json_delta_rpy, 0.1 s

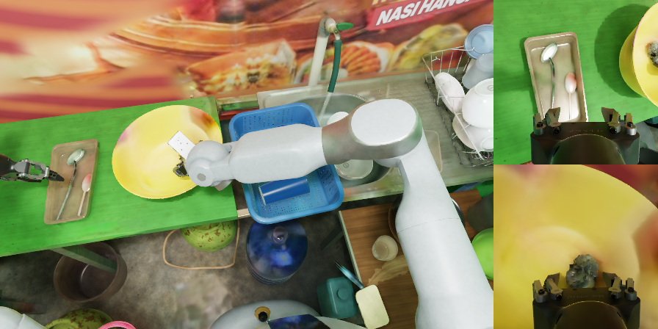R 568 171 158, 52 24 -82, 62 -76 17, 72. L 495 498 278, 12 -29 -95, -21 -94 26, 69. Camera 103 66 1034, 43 -7 -90, -15 -99 0

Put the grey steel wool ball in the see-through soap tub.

{"right": {"position": {"x": 2.7, "y": 0.8, "z": -3.8}, "grip": 0.70}, "left": {"grip": 0.69}}
